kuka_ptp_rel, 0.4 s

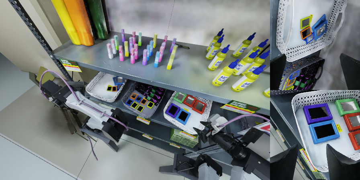R joints -25 27 39 -65 -60 -67, 158 -238 186, 64 66 -39, 77 -57 28, 46. L joints 84 36 45 -64 39 -42, 138 425 193, 67 38 -64, 60 23 77, 87. Camera -120 1 700, 58 22 -79, 35 -94 0

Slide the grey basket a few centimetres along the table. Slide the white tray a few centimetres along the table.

R: PTP_REL {A1 30.78, A2 -1.05, A3 -2.62, A4 15.34, A5 18.11, A6 19.75}
R: GRIP(45.1)
L: PTP_REL {A1 -2.16, A2 -5.36, A3 -4.36, A4 4.43, A5 3.27, A6 9.50}
